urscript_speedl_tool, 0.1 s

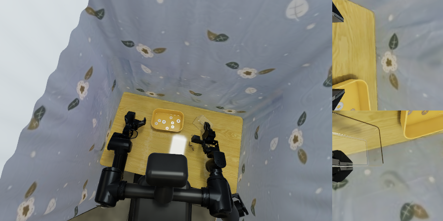R 304 1268 350, 0 36 93, 34 -88 34, 3. L -182 1259 409, 22 58 79, 97 -1 -26, 107. Camera 1420, 1 94 34, 100 -2 0

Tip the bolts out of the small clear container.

speedl(in_tool([-0.058, 0.025, 0.054, 0.46, -0.23, 0.54]), a=5) # right
rq_move(255) # right
speedl(in_tool([0.000, 0.000, 0.000, 0.00, 0.00, 0.00]), a=5) # left
rq_move(0) # left
